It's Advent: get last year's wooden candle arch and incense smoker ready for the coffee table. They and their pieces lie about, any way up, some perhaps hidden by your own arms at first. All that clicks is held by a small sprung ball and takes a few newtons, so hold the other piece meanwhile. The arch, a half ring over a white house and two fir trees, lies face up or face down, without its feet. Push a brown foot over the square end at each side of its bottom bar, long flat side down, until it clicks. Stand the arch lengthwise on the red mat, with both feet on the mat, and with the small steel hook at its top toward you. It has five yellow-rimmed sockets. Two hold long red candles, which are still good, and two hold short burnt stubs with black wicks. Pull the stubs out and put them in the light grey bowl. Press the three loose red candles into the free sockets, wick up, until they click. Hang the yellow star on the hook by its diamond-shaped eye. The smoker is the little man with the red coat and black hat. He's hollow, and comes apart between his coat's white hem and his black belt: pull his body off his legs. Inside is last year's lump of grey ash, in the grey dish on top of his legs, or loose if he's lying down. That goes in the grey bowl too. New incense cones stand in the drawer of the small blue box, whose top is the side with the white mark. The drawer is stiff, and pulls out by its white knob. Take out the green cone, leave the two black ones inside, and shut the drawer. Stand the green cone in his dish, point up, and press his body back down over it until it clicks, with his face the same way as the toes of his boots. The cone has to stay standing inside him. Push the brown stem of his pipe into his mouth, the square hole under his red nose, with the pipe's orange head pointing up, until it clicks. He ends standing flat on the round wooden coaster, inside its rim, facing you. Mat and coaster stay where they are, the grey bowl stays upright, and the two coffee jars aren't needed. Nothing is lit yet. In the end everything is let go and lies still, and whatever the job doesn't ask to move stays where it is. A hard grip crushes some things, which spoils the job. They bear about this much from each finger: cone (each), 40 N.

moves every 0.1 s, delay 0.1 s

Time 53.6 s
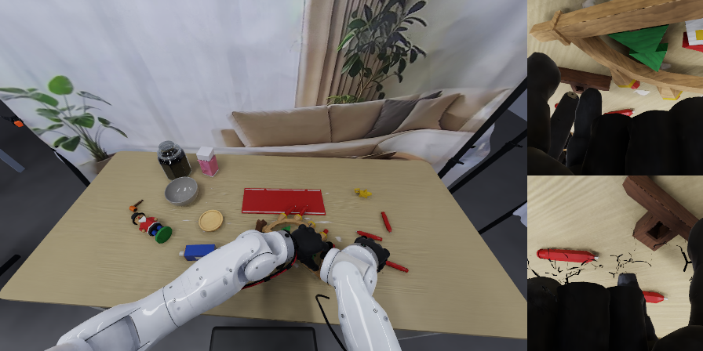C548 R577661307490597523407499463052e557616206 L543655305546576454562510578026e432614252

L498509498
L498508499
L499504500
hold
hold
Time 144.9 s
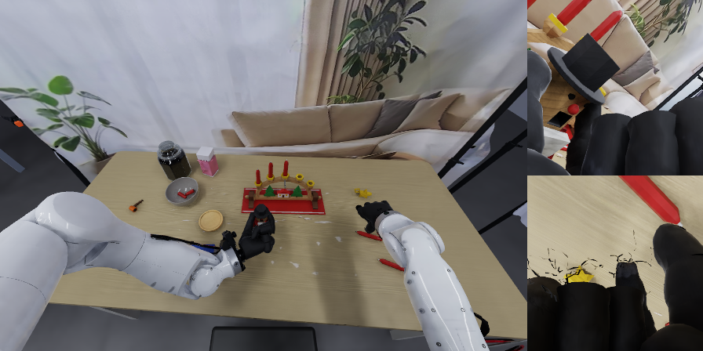C548 R592658337486599507471502404025e584612221 L500641337497494600600497503033e418575288

R504507498
R504506499500502501500
R504506498499502501500
R504506498499502501500
R503504499
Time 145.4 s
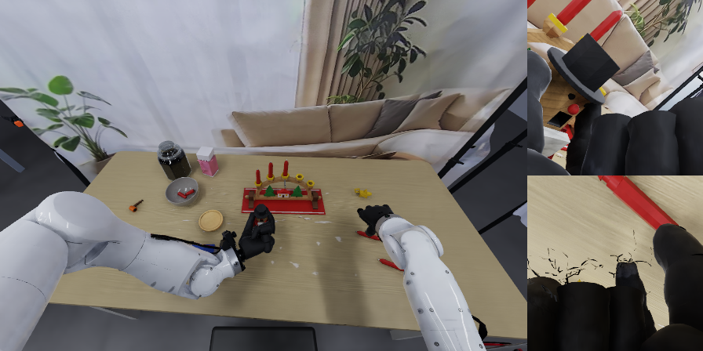C548 R594661336484599506467501405025e583613221 L500641337497494600600498503033e418575288

R501502500
hold
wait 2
R501510500 L500500500500500500530
R501520500500501501500 L500500500500500500530
R500523499 L500500500500500500519
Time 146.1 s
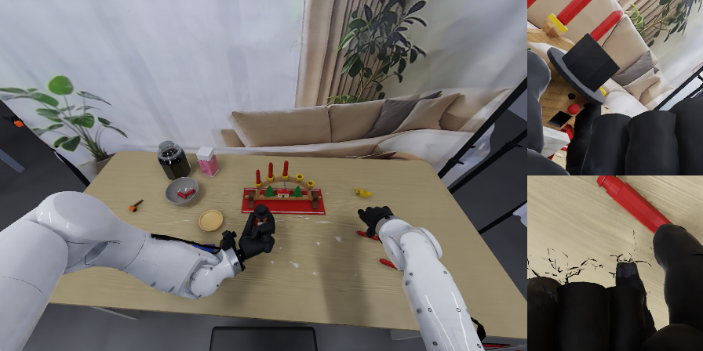C548 R595666336483598507466500406025e582613221 L499642337497494600600498503051e418575289

R500519499 L502498500
R500513499 L501486492
R500509499 L501474484499500498500
R499506500 L499474487496499493500
R499505501 L498480492494498489500
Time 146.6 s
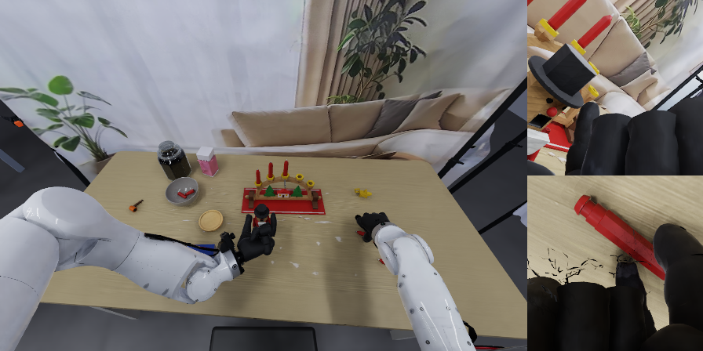C548 R595672335483598506466500406025e581613221 L499636333497496600600496503054e416572288

R499503500499500500493 L497485496492497486500
R499503500499500500493 L497487498491497485500
R499503499499500500493 L496489499491497485500
R500504499500500500495 L496490499490497484500
R500503499500500500484 L496491499490497483500
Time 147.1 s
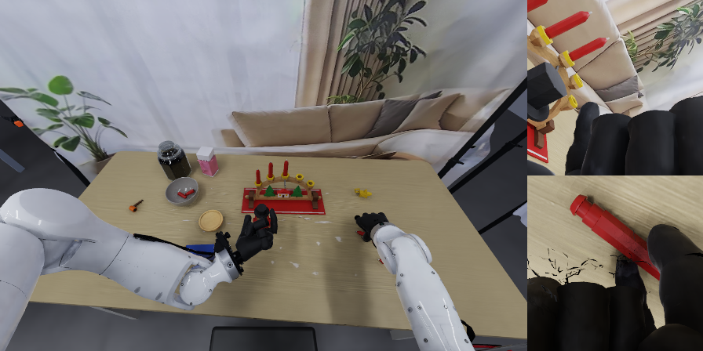C548 R595673336483598506466500406018e581614222 L498629331493512599596472510054e411571287

R500503499499500500486 L496491499490497483500
R500502499499500500492 L496493500490496483500
R500501498499500500492 L496493500490496483500
R500492498499500500492 L497494500490497485500
R500484498 L497495500492498487500e489508489
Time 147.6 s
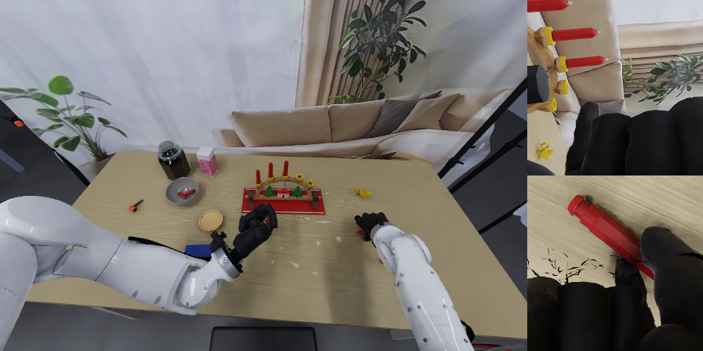C548 R595673336483598506466499406014e581614222 L496626331494532595582448523054e408573284

R500480501 L498496499494498489500e489511487
R500487501 L498499500496498494500
R500490501 L500498500497499495500
R501490500 L499498500497499494500
R501489500 L499498499497499495500e493508490
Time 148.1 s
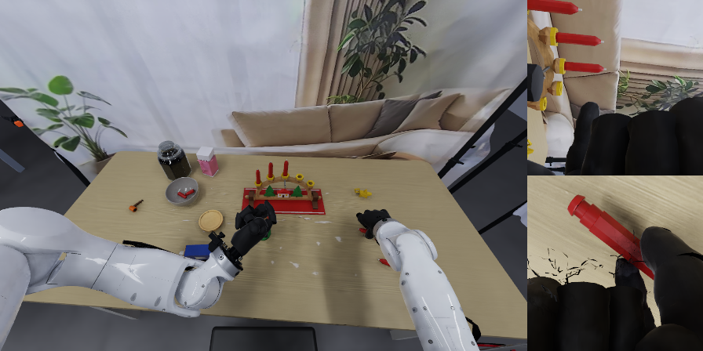C548 R595667335483598505465499406014e582613221 L495624331497541591573439530054e405576281

R501490500 L499499499497499496500e491509488
R501491500 L498499500497499495500
R501491501 L499498500497499495500
R500491500 L499498500497499495500
R500493500 L500498500498500497500e494508490
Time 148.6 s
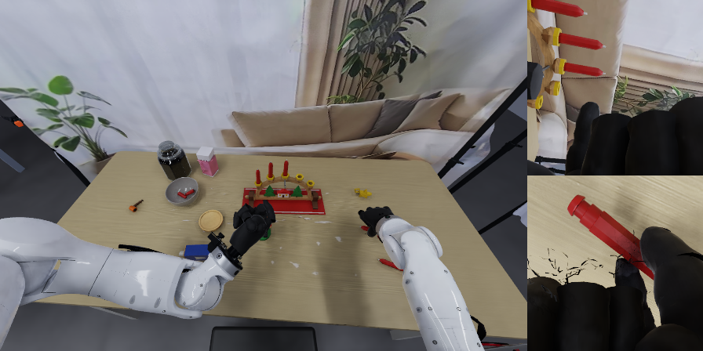C548 R595663335483598505465499406013e582613221 L494624331499546589568435534054e403579278

R501496500 Le494508490
hold
hold
hold
hold
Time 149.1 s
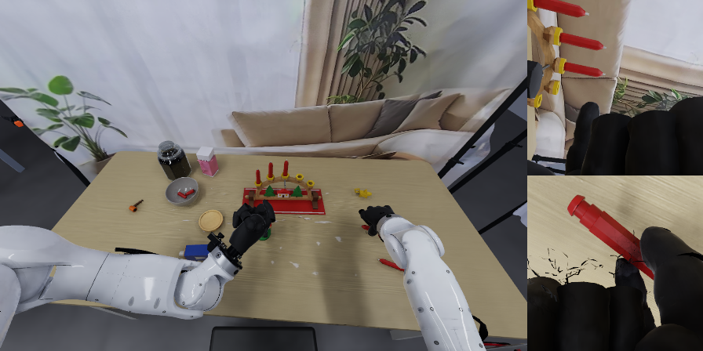C548 R595662335483598505466499406013e582613221 L494624331500547588567434535054e402580275

hold
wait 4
R489492507504501507493 L498501500496498493500
R479484514508502513493 L497500500492497486500
R485486512506502509493 L498500499494498490500
R485485513506502510493 L499499499494499491500e493511485
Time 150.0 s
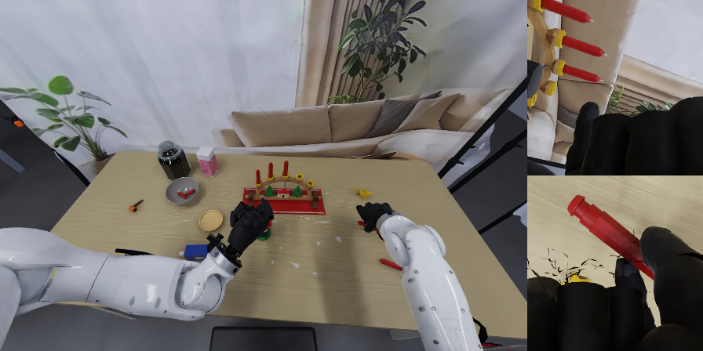C548 R590658338473596511464501407013e580614221 L493624331503552585558430541054e401581274

R479482516508503514493 L497500500491498486500e492514481
R485486512507502510493 L496500501494497490500
R485486512507502510493 L498500500495498490500
R479482515508503514493 L497500500492498486500
R484486512506502509493 L495501500494497490500
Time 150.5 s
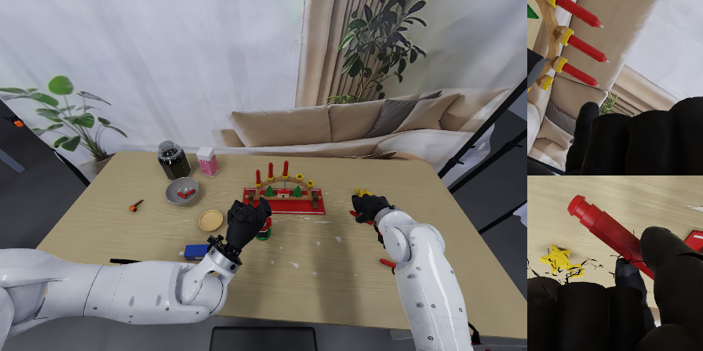C548 R581651344455586523460503408013e575616223 L493624331512561578543426551054e399587267

R485486512506502509493 L496499500494497490500
R479482515508502514493 L497499500491497486500e497515476
R485486512506502510493 L497499500494498490500
R486487512506502510493 L496500500494498490500
R479483515508503514493 L496501501491497486500e499510483
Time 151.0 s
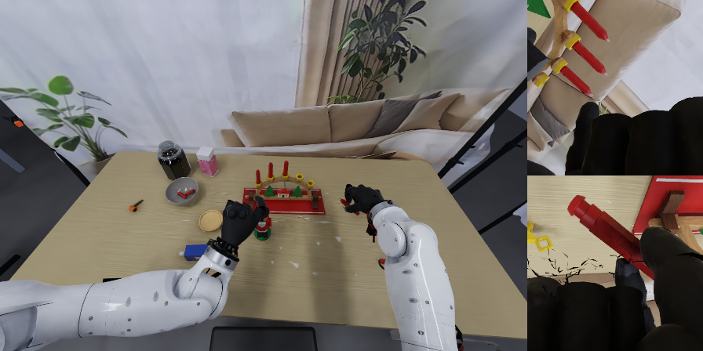C548 R572644350440573533457506410013e569617225 L491624331522567571526426562054e397593257

R485488511506502510493 L497499500494497490500e500511482
R485488511506502510493e492501504 L497500500494497490500
R480483515508503514493 L497500500492497486500
R483489511505502509493 L498498500495498490500e502510482
R483489512505502510493 L498498500495498490500e503513477
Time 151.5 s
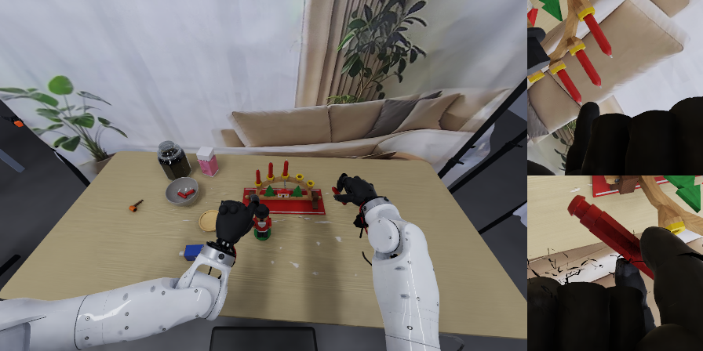C548 R563636356428554544452507413013e562619227 L489624331534570563508431572054e397596251

R479483515508502514493 L496501500491497486500
R484488511506501510493 L497500500494498490500
R484489511506502510493 L498498500494498490490e505510480
R478483515508503514493 L498500500491497486490e508513474
R483488511505501510493 L497500500494497490500
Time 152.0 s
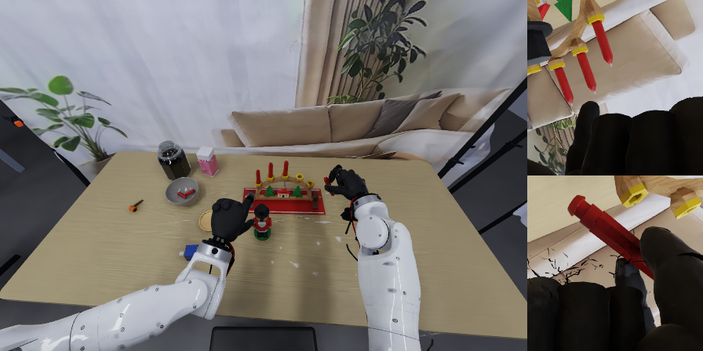C548 R554628363421530553447507416013e554619231 L488624331548569555490443581048e399602241

R483488512505501510493 L497501500494498490493
R478484515508503514493 L497503500492498486493e509510478
R482488511506502510493 L497502500495498490500e510511478
R482489511505501510493 L496511500493497490494
R479483515508502514493 L497518500491497486493
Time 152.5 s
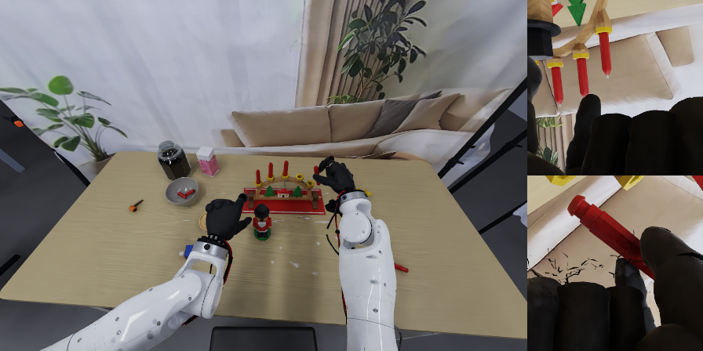C548 R546622368419512557443505418013e547618234 L487625331557565550479453586038e402606232

R482488511505501510493 L497514500494497491500
R482490511505501509493e495498508 L496521500494497491500e513509483
R479485514507502513493e494497510 L496531501492497487500e518511480
R481491511505501509493 L495528500493497491500
R489504506502500504493 L495527500494498493500
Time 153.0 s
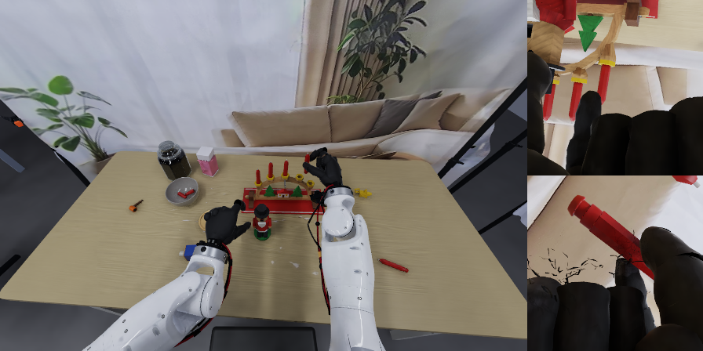C548 R537615374421488560440503420013e542617238 L486636331568558544467470590033e408610225

R495514504501500503493 L497532501493498490500
R495517503501500503493 L496539500492497489500
R497511502e508501502 L496538500493497490500
R498504501e509501500 L496536500493498491500
R498501501 L497531500494498492500
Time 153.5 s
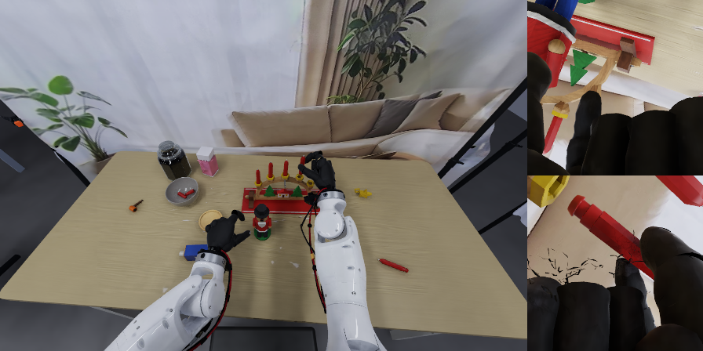C548 R535619376421483559439502420013e543617240 L485651331577549540461487591033e414613221

R498501500 L497524500496498494500
L499515500497499497500
L502512502498499498500
L505511503498499497500
L505510503498499497500
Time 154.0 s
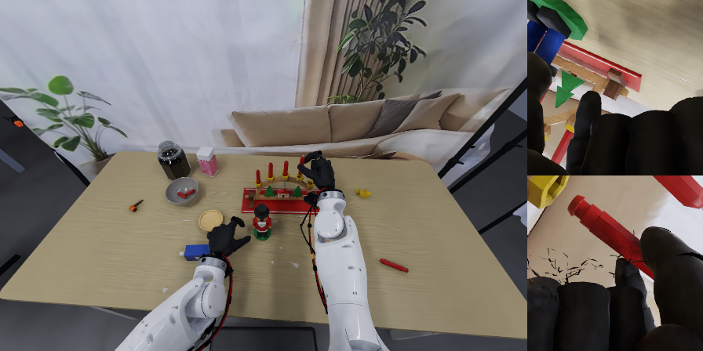C548 R535619376421483559440502420013e544617240 L485661332581545539458497591033e419614221

L504507503
Re506501499 L504506503499500499500
Re506501499 L504506503499500498500
L504507503
L504507503499500498500
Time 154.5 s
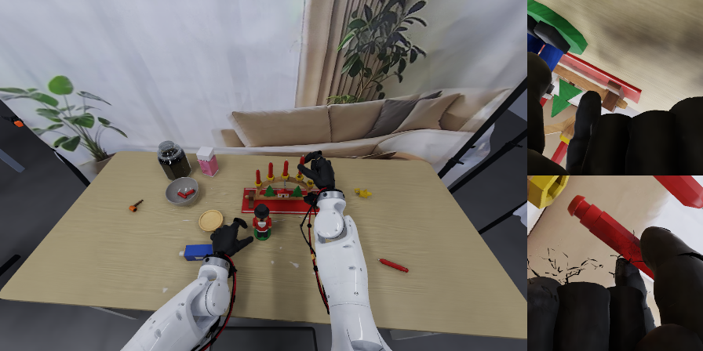C548 R535619376421483559440502420013e545617240 L486664333582543539457499590033e421615223

L503504502
L502501501
hold
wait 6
R500503499501500500493
R501505497502500500493
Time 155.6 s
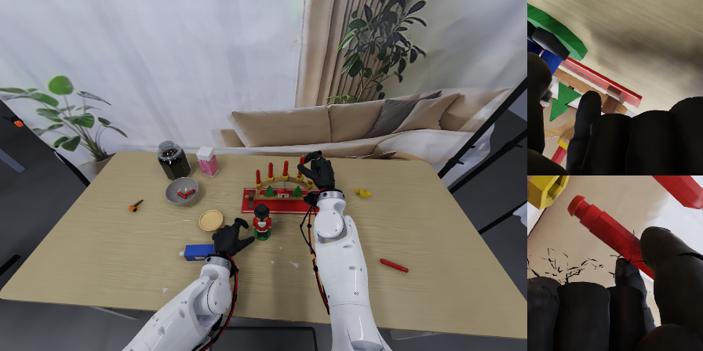C548 R535619376421483559440503420013e545617240 L487666333582542539457501590033e423616223

R500507496502500500493
R500504497
R500505499
R500505500
R500507500
